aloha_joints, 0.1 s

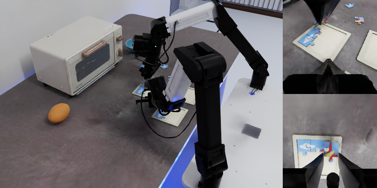R joints 34 131 113 -62 4 27, 414 -49 38, 15 2 -99, 9 -100 -1, 28. L joints -32 107 38 34 17 11, 334 34 15, 50 -65 -57, -79 -61 0, 0. Camera -95 876 758, 40 -69 -61, -86 -51 0
[-0.565, 1.876, 0.655, 0.591, 0.293, 0.198, 0.00, 0.586, 2.290, 1.977, -1.079, 0.078, 0.479, 0.32]

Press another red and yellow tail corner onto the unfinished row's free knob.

[-0.565, 1.876, 0.655, 0.591, 0.293, 0.198, 0.00, 0.596, 2.323, 2.023, -1.127, 0.099, 0.479, 0.20]
